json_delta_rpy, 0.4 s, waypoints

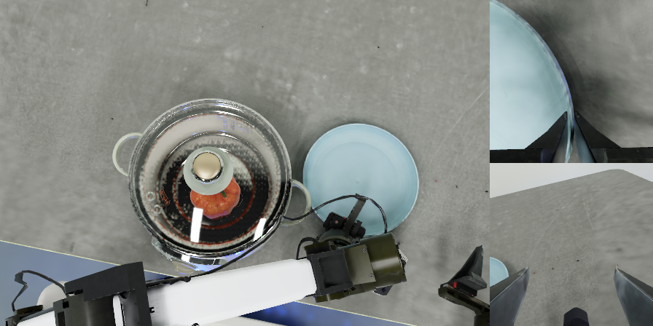R 232 -351 121, 93 -18 -32, -25 -95 -17, 73. L 255 -130 22, 45 -12 -88, -85 25 -47, 5. Camera 149 3 791, 24 5 -97, 19 -98 0

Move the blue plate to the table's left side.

{"right": {"grip": 0.82}, "left": {"position": {"x": 0.6, "y": 1.7, "z": 25.4}, "rotation": {"roll": 0.0, "pitch": 0.4, "yaw": 0.0}, "grip": 0.00}}
